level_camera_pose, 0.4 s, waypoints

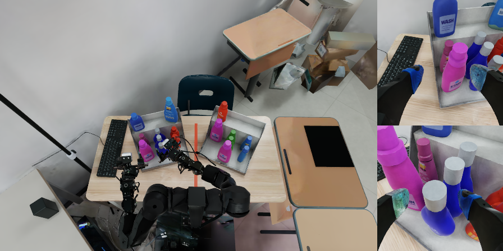R -177 1140 539, -70 34 63, 67 0 74, 60. L -304 1042 446, -10 35 93, 99 1 10, 60. Camera 1345, -1 86 51, 100 2 0
R456785385430534563567500574060 L424761361490535593599501510060

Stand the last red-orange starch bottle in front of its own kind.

R466777382435535567572500570061
